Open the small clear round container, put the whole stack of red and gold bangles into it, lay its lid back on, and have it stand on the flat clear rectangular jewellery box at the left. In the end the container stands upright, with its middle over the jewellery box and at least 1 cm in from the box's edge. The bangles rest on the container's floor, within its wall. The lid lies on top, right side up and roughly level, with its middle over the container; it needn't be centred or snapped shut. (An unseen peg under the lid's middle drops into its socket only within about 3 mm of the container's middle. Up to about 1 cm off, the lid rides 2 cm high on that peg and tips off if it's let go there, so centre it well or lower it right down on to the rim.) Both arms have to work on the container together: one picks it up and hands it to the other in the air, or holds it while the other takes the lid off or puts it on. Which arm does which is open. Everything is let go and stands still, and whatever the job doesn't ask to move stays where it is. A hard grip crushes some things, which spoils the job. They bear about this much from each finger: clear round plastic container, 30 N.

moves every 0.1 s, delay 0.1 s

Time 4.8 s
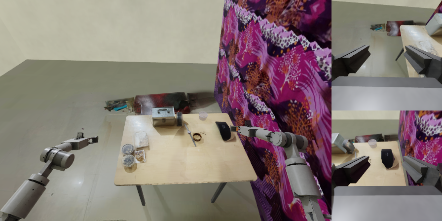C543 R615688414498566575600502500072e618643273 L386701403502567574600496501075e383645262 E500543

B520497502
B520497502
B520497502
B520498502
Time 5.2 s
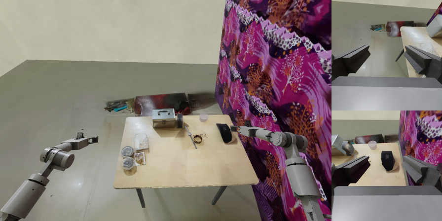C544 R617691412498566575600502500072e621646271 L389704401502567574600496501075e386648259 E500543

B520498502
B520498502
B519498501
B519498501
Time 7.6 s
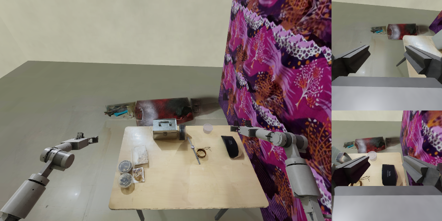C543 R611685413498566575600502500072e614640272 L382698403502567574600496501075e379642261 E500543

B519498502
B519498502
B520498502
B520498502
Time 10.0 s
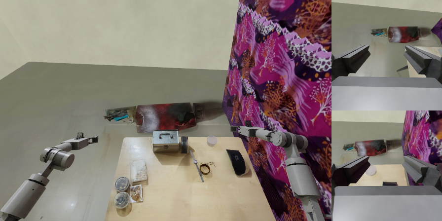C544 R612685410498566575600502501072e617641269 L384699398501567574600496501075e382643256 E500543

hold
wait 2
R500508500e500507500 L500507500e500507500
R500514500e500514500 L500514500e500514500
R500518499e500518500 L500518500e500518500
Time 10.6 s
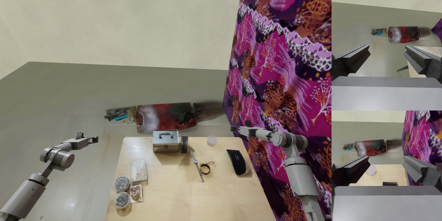C543 R612686413498566575600502501072e617641273 L384699401501567574600496502075e382643259 E500543

R500518499e500518500 L500518500e500518500
R500518500e500518500 L500518500e500518500
R500518500e500518500 L500517500e500518500
R500518500e500518500 L500518500e500518500
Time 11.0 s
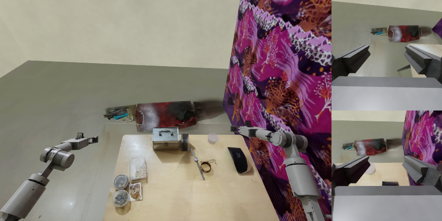C543 R611688414498566575600502501072e616644273 L382702401501567574600496502075e380646259 E500543

R500518500e500517500 L500518500e500517500
R500518500e500517500 L500518500e500517500
R500518500e500518500 L500517500e500518500
R500518500e500518500 L501517500e500518500
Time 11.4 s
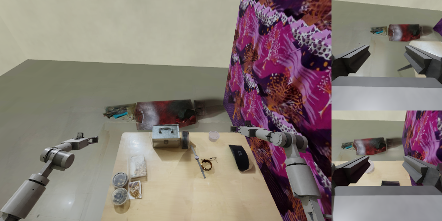C543 R609687409498566575600502501072e613642268 L381700397502567574600496501075e378644255 E500543

R500518500e500518500 L500518500e500518500
R500512500e500512500 L500512500e500512500
R500506500e500506500 L500506500e500506500
R500503500e500503500 L500503500e500503500
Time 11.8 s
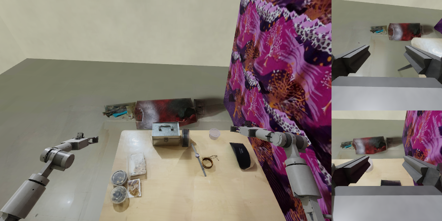C542 R614684412499566575600502500072e617639271 L385697402502567574600496500075e382641261 E500543

R500503500e500504500 L500503500e500504500
R500503500e500505500 L500503500e500505500
R500503500e500506500 L500503500e500506500
R500504500e500505500 L500504500e500505500
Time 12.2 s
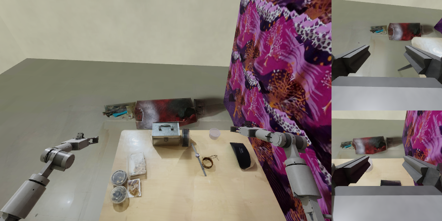C542 R614685412499566575600502500072e617639271 L385698402502567574600496500075e382641261 E500543

R500503500e501504500 L500503500e500504500
R500503499e501505500 L500503500e500505500
R500502500e500506500 L500502500e499506500
R500504500e500505500 L500504500e499505500
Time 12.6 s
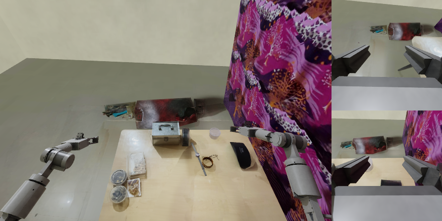C542 R614684412498566575600502500072e617639271 L385698402502567574600496500075e382641261 E500543

R500503500e500504500 L500503500e500504500
R500503500e500505500 L500503500e500505500
R500503500e500505500 L501503500e500506500
R500504500e500504500 L500504500e500504500
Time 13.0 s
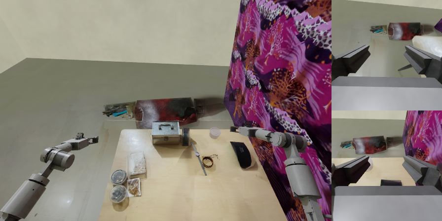C543 R611687413498567575600502501072e616641273 L383700402502567574600496501075e380643260 E500543

R500503500e500503500 L500503500e500503500
R500503500e500504500 L500503500e500504500
R500503500e500505500 L500503500e500505500
R500503500e500506500 L500502500e499506500
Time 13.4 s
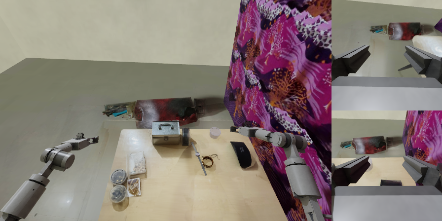C543 R611687414498566575600502501072e616641273 L383700402502567574600496501075e380643260 E500543

R500503499e500504500 L500502500e500504500
R500501500e500502500 Le500502500
Re500502500 Le500502500
Re500502500 Le500502500
Re500502500 Le500502500
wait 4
R491504496502501500500
R482508493505502500500
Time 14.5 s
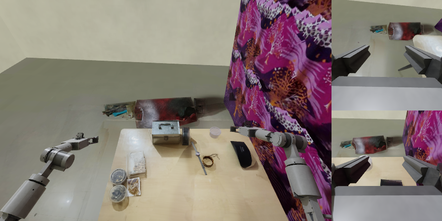C543 R611686414498566575600502500072e614641272 L383700402502567574600496501075e380643260 E500543

R469513490508504499500
R462516487510505499500
R457518485511505499500
R456519485512507499500
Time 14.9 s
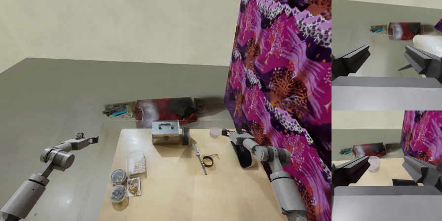C543 R598690410504554584600501494072e599642262 L383700402502567574600496501075e380643260 E500543

R459519489511506499500
R463519494509504499500e443482497
R481520501505502499500e468489509
R492521506
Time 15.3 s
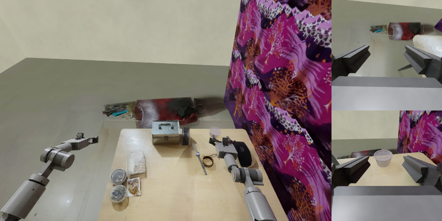C543 R583700405512542590599501487072e576637255 L383700402502567574600496501075e380643260 E500543

R500517506
R501511505
R501505503
hold
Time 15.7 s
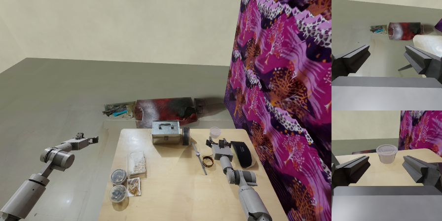C543 R582706407512542590599501487072e573636260 L383700402502567574600496501075e380643260 E500543

hold
hold
R502507509
R504512518
R504513522
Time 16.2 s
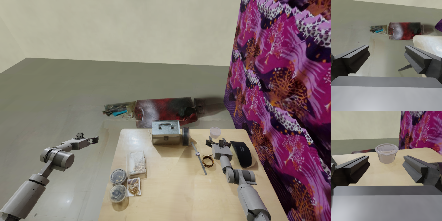C543 R582708410512542590599501487072e574635264 L383700402502567574600496501075e380643260 E500543

R504515523
R503514521
R503511520
R502507518
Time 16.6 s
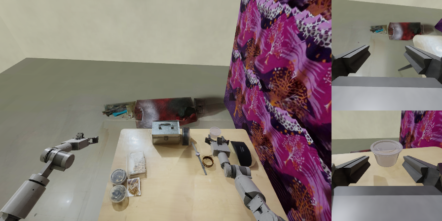C543 R584714419512542590599501487072e576634277 L383700402502567574600496501075e380643260 E500543

R503502516
R503501514
R502501512
R501500507
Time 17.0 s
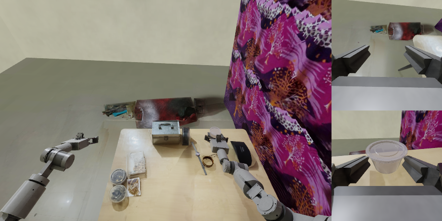C543 R584716425512542590599501487072e579632286 L383700402502567574600496501075e380643260 E500543

R500500502
hold
hold
R500501500500500500495
R500500500500500500495
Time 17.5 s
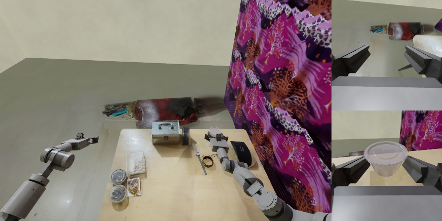C543 R585716426512542590599501487072e580632288 L383700402502567574600496501075e380643260 E500543

R500500500500500500495
R500501500500500500507
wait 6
R498491498
R496482496499500501500
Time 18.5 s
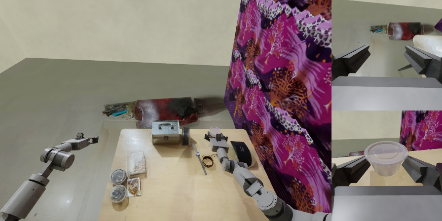C543 R585715426512542590599501487071e579632287 L383700402502567574600496501075e380643260 E500543

R496470494
R494460494
R483472480500495499500 L510495495498499500500e499500501
R473483467500490499500 L520489490496498500500e504500502
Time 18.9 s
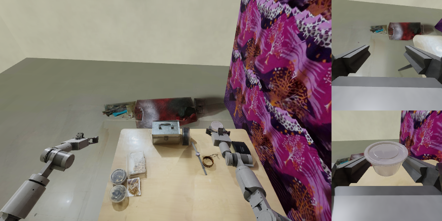C543 R583700425511541590599501488071e577635275 L383699401501567574600496502075e381643260 E500543

R467496457499488500500 L529482482493498501500
R463504452500487500500 L537476475490497501500
R461505451500487500500 L544475472489496501500
R461506451499488499500 L548477470489495501500e525498518
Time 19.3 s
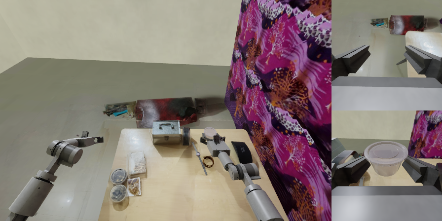C543 R566697406494541591600502506071e589641255 L396691392497576565600498506075e389643263 E500543

R460505451499488500500 L551483468488494499500e523496522
R461503452500488500500 L550489467487493499500
R461503452500488500500 L553494467487492497500
R460504451500487500500 L556497467487492495500e534491520
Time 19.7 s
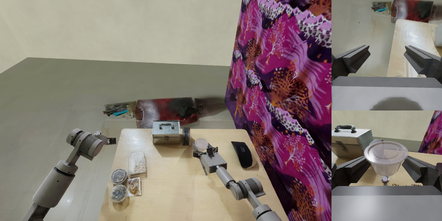C543 R549698386478542588597501524071e599642242 L418684378492587549598499518075e403641271 E500543

R461503452500487500500 L554499467487491495500e526490520
R462504452500488500500 L552501467488492496500
R461504452500488499500 L552502467488492496500
R460504452500487499500 L553502466487492496500e510489527
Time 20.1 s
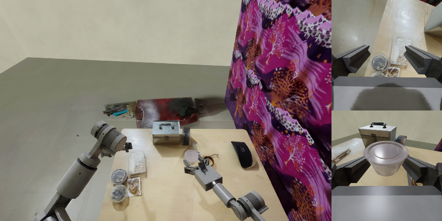C543 R532699365462541583591501542071e607641233 L441685363494595530595496532075e416637279 E500543

R461503453500487500500 L551501467488492497500e508488529
R462503453500488500500 L551501467488493497500
R463504456500488500500 L548503470488493496500
R463505458500488500500 L545505473489493496500e507487523
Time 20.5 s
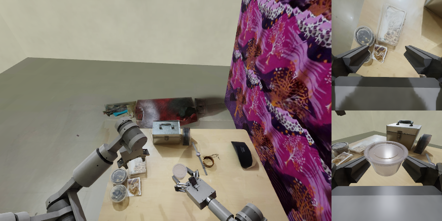C543 R515700345447541574581501558071e612640229 L464686349497599511589498545075e421632289 E500543

R469511464500493500500 L537507477493496497500
R474516468 L530508481495498498500
R479517475 L527510482497498499500e502495508
R482518479 L526512483
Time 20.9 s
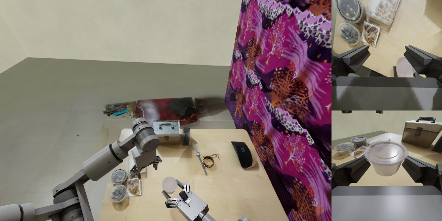C543 R502705330440541569576500565071e609639225 L479689339500600500586500552075e425628295 E500543

R488513487e486498495 L524515485
R492509491e492500498 L524517485
R496504496 L523516485
L521515487
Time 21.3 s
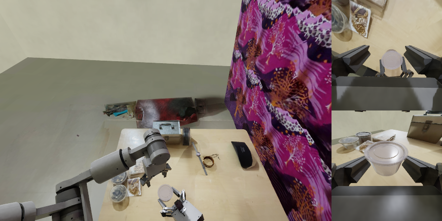C543 R498711324441542569576500565071e602638222 L490696332500600500585500552075e427626296 E500543

L515511491
L510508493
L505504497e498497508
Le497498507
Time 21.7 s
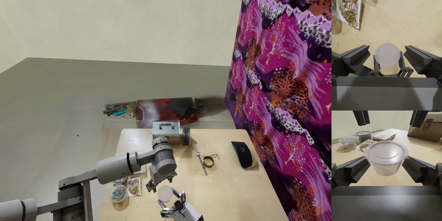C543 R498711324441542569576500565071e602638222 L496700328500600500586500552075e428624298 E500543

hold
hold
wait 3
L498508504
L497515507
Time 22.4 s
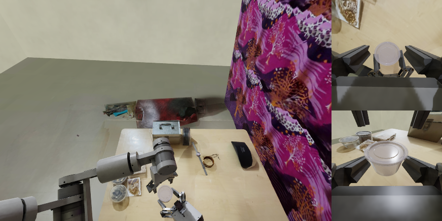C543 R498711324441542569576500565071e602638222 L496700328501600500586500551075e428623300 E500543

L496516505
L497515501e492496513
L501513497e493494515
L503510497500502500500
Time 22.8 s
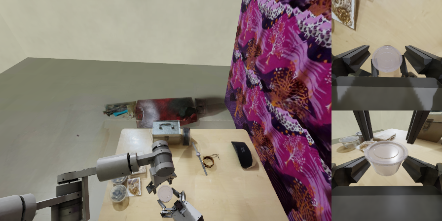C543 R498711324441542569576500565071e602638222 L495707329501600500586500552075e426623302 E500543

L505505495
L505503493500499500500
L504501492e500495508
L503500492e498493512
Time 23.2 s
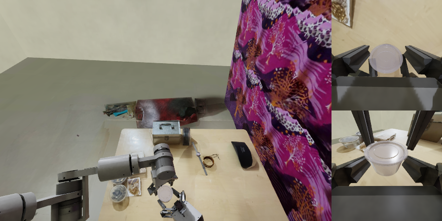C543 R498711324441542569576500565071e602638222 L497709327501600500586500551075e426622303 E500543

L501500497
hold
hold
hold
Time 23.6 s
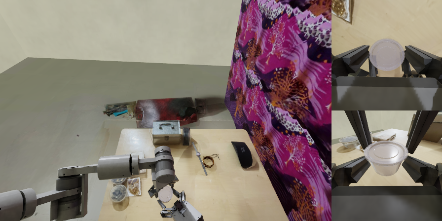C543 R498711324441542569576500565071e602638222 L498709326501600500586500551075e425620305 E500543

L500501500500501500495
L500501500500501500495
L500500500500500500495
L500500500500500500508
hold
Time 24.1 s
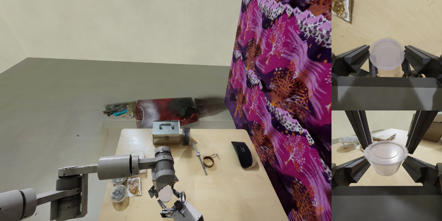C543 R498711324441542569576500565071e602638222 L498709325501600500586500551073e425620305 E500543

hold
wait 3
L499497500
L499493500500499501500
Re504502503 L500490500
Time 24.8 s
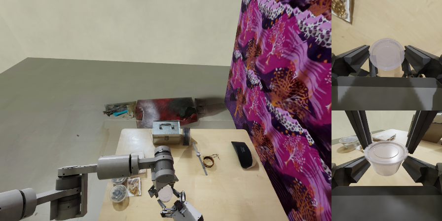C543 R498710324440541569576500565071e602638222 L497708326500600500586500551073e425620306 E500543

Re504502503 L500489500e497491515
R499504501 L500488500e495489518
R500509502 L500486502
R500509502 L500487501
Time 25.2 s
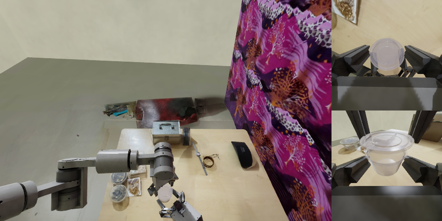C543 R497711324441542569576502565071e602638223 L497703326500600500586500552073e424617310 E500543

R500509501 L500488501
R500509500 L500494501e497492511
R500509500 Le497492512
R500505501
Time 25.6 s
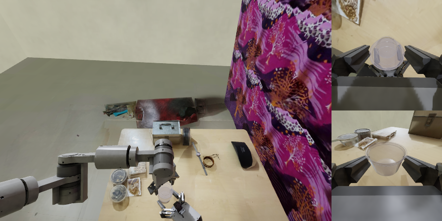C543 R497715324441542569576501565071e601639225 L498699325500600500586500552073e424615313 E500543

R501502501
hold
hold
R501501501501499500514 L497494500500503500500
L493488501500506499500
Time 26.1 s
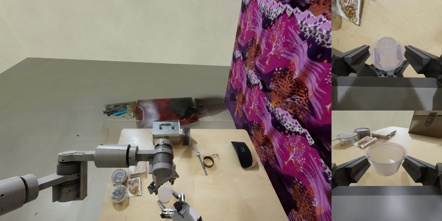C543 R497716324440541569576501565071e601639226 L497698326500600500586500551073e423614315 E500543

L483494502499512500500
L474502502499518501500e475497515
R506500492 L473502504500519500500e472496515
R513499485 L474501506500519499500
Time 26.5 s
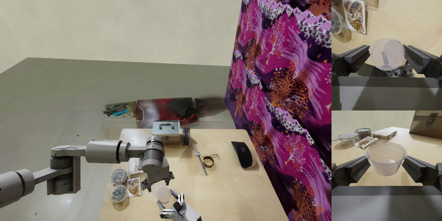C543 R497716324440541569575501566071e602639226 L490696326500600499595500532073e416613319 E500543

R516496482499500500500 L473501506500518500500
R516493480 L472501505500518500500
R520485485498500499496 L473501505500518500500
R524479490498501498500 L473501505500519500500
